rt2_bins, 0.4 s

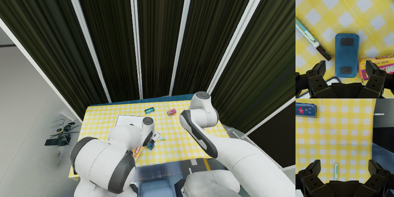R 337 -246 301, 0 -2 -100, -100 -1 0, 85. L 348 45 84, 1 1 -100, -75 66 0, 71. Camera -47 64 1071, 66 -4 -75, -8 -100 -2

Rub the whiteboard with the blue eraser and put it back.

0 128 128 128 128 128 128 0 128 128 128 128 128 128 44
